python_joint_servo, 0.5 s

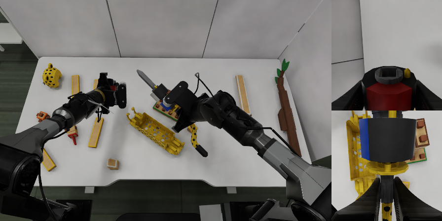R joints 40 90 -73 0 53 -10, 295 -57 228, 33 31 -89, 76 -65 6, 14. L joints -16 97 -55 28 7 52, 428 195 144, 68 -15 -72, -73 0 -69, 52. Camera 4 -2 856, 43 -1 -90, 2 -100 2
right.servo_j([0.693, 1.576, -1.281, -0.002, 0.921, -0.170])
right.gripper.move(0.014)
left.servo_j([-0.287, 1.689, -0.951, 0.484, 0.121, 0.906])
left.gripper.move(0.052)

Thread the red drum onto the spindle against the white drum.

right.servo_j([0.697, 1.581, -1.285, 0.003, 0.925, -0.163])
right.gripper.move(0.000)
left.servo_j([-0.238, 1.637, -0.956, 0.595, -0.194, 1.090])
left.gripper.move(0.011)
